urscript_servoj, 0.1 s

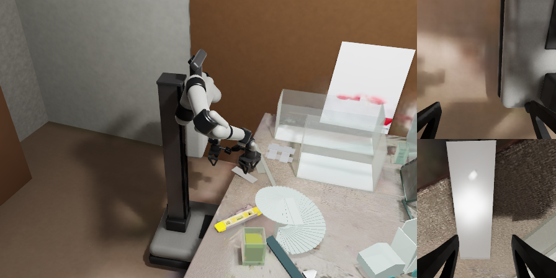R joints -72 63 -97 -123 -29 3 -57, 331 -142 38, 0 0 -100, 55 83 0, 54. L joints 59 60 6 -117 48 40 14, 74 304 -278, 1 0 -100, 0 -100 0, 89. Torso joints 585. Base. Camera 432 -1647 1249, -17 81 -56, 98 20 0
servoj([-1.2517, 1.0925, -1.6931, -2.1445, -0.4982, 0.0499, -0.9983]) # right
rq_move(101) # right
servoj([1.0359, 1.0398, 0.1032, -2.0496, 0.8312, 0.7047, 0.2439]) # left
rq_move(3) # left
set_torso([0.585])
set_base([0.000, 0.000, 0.0000])

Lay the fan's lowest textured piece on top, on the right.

servoj([-1.2549, 1.1039, -1.7005, -2.1502, -0.5016, 0.0499, -0.9946]) # right
rq_move(96) # right
rq_move(1) # left
set_base([0.000, 0.000, -0.0002])
